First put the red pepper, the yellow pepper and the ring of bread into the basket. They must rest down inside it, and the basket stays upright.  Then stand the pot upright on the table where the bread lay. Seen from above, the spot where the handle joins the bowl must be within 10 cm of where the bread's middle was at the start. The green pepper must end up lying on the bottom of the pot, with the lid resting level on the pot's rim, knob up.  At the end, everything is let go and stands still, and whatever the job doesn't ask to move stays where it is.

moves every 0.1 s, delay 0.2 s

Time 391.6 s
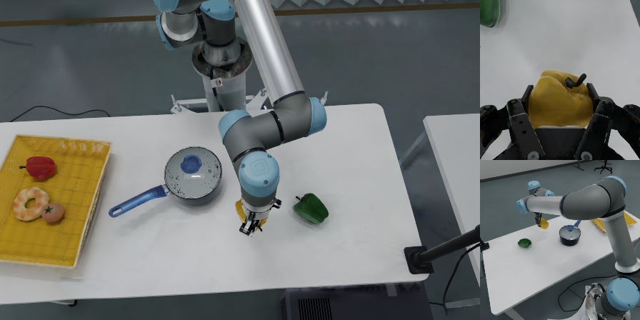C563 R501726316500600500548500588067

R337493515
R375495516
R341493531
R379495527
R350494544
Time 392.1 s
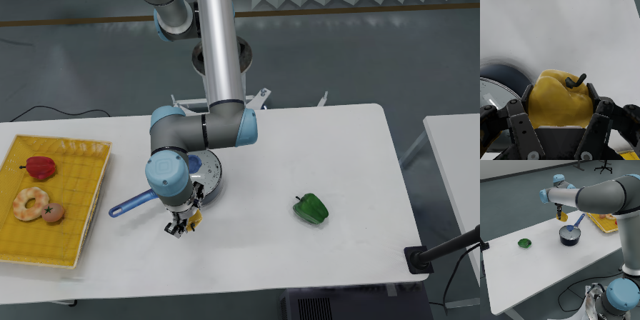C563 R458723318500600500548500588067

R386496537
R363494554
R397496544
R380495559
R411497547
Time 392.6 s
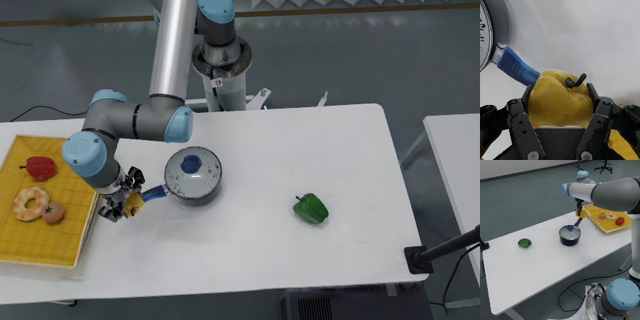C563 R418721329500600500548500588067

R400496559
R400496565
R405496566
R423497557
R448498540
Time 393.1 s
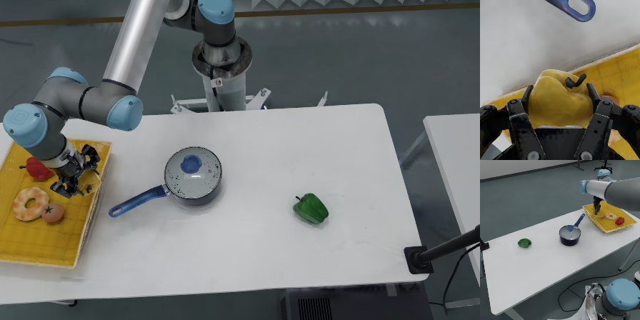C563 R387720345500600500548500588066

R470499525
R484500514
R493501507
R497501504
R499502502
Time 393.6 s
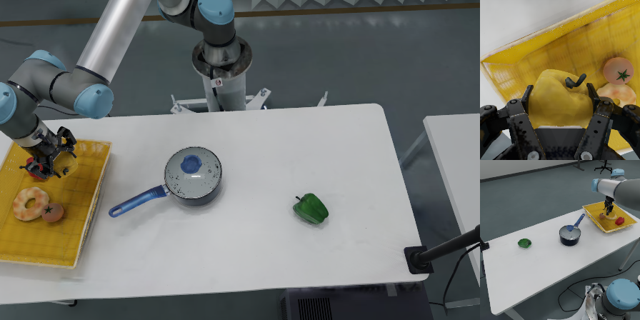C563 R371719356500600500548500588066

R499502502
R500502502
R500502502
R500502501
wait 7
R499518500
R499555498
R499591499
R500599501
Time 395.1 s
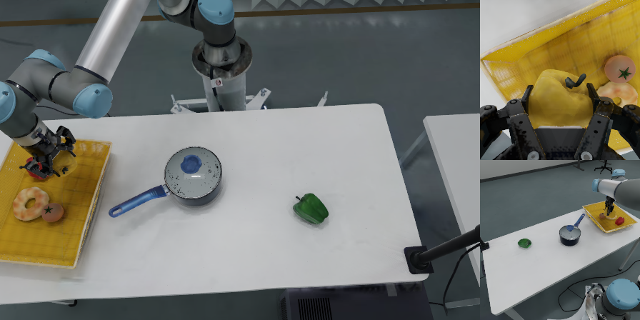C563 R371720357500600500548500588066

R501579502
R501553502
R501529502
R501514501
R501507501
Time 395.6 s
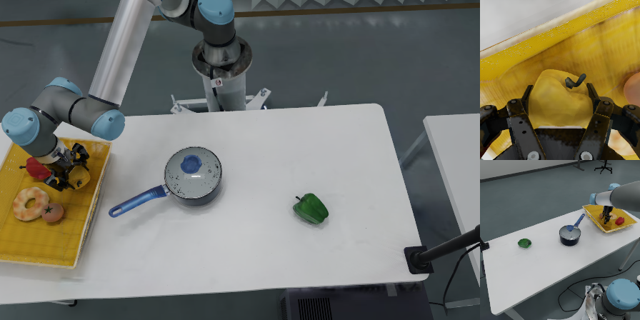C563 R371743357500600500548500588066

R500503500
hold
hold
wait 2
R500500500500500500520
R500500500500500500520
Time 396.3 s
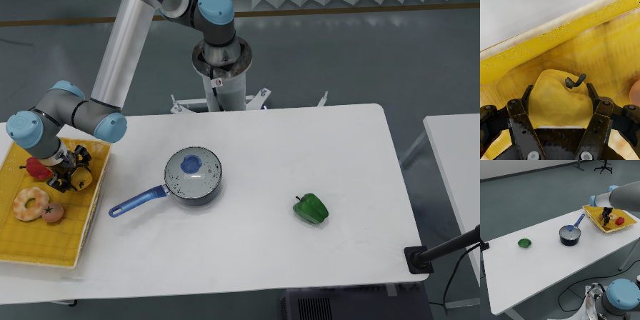C563 R371746357500600500548500588066

R500499500500500500520
R500498500500500500520
R500496500500500500517
R500494500
R500488499
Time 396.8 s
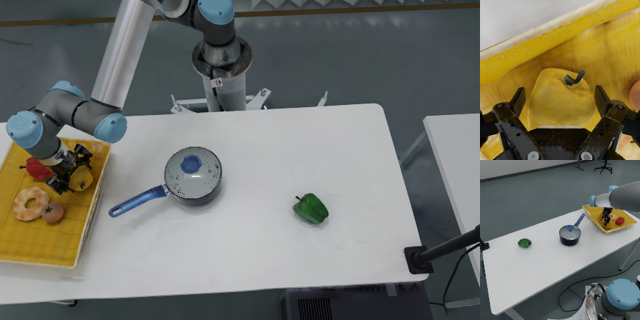C563 R371746357500600501548500588085

R500482499
R500477499
R500474499
R500473499
R500473499
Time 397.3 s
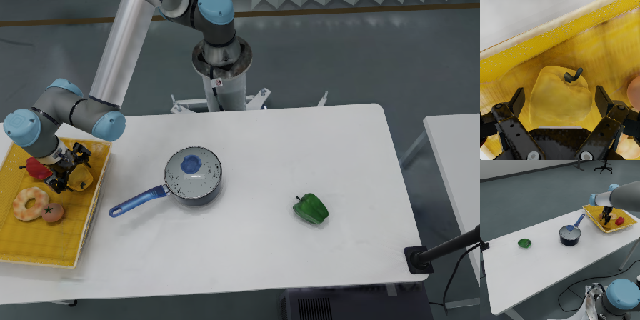C563 R371743357500600501548499588086

R500476499
R500479500
R500485500
R500489500
R500493500
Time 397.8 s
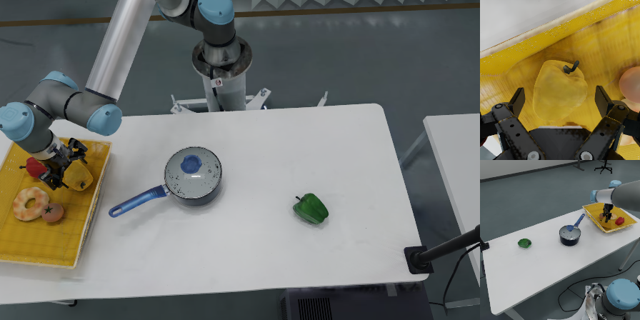C563 R371736357500600501548499588086

R500495499
R500496499
R500496499
R500496499
R500497500
R500497500
R500498500
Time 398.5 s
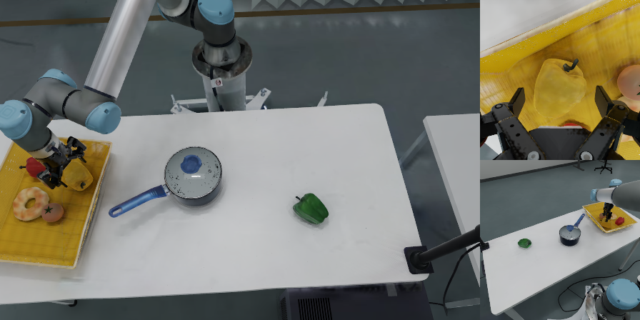C563 R371735357500600501548499588086

hold
R514496496
R549488486
R599478477
R651469475
